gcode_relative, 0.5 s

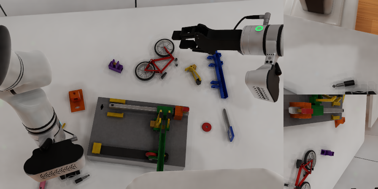R 477 -94 184, 42 77 -48, 5 51 86, 32. L 251 186 22, -25 -5 -97, -22 98 1, 29. Camera 87 33 753, 42 -4 -91, -10 -100 0

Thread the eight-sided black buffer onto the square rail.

T1 G91 G1 X0.0 Y0.0 Z0.0 A0.0 B0.0 C0.0 S32.6
T2 G91 G1 X-0.4 Y-0.2 Z-4.3 A0.1 B-0.1 C0.0 S0.0
